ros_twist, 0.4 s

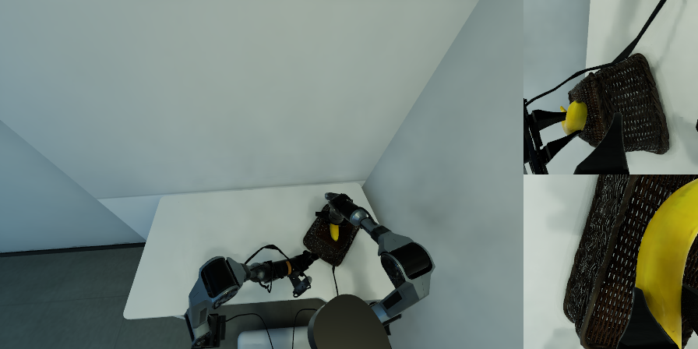R 340 -250 135, 14 -19 -97, -32 -94 14, 34. L 190 -119 91, 26 -83 -50, -22 46 -86, 72. Camera -57 68 962, 65 0 -76, -5 -100 -3

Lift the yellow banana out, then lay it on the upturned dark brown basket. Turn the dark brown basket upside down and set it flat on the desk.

right_twist: {linear: {x: -0.002, y: -0.001, z: -0.009}, angular: {x: 0.01, y: -0.01, z: 0.01}}
right_gripper: {position: 0.060}
left_twist: {linear: {x: 0.000, y: 0.000, z: 0.000}, angular: {x: 0.00, y: 0.00, z: 0.00}}
left_gripper: {position: 0.073}
